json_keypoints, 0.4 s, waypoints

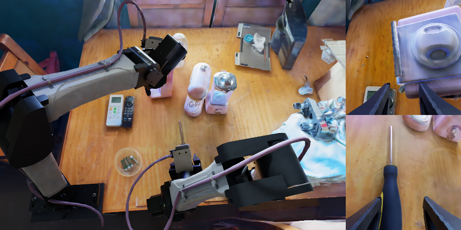R 101 -92 44, 79 -19 -58, 3 -94 34, 44. L 370 35 200, 73 15 -66, 0 -98 -21, 30. Camera -78 -3 716, 46 -6 -89, -6 -100 4
{"right": {"points": [5.9, -69.4, 113.3, 100.2, -62.0, 32.8, 101.8, -122.3, 54.8]}, "left": {"points": [282.1, 17.4, 279.4, 370.1, 10.4, 194.4, 370.1, 59.4, 205.1]}}

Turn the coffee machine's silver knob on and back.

{"right": {"points": [8.5, -68.2, 138.9, 106.3, -58.1, 62.9, 108.1, -119.1, 84.7]}, "left": {"points": [229.7, 5.4, 230.8, 334.8, -31.4, 174.6, 331.2, 35.8, 165.0]}}
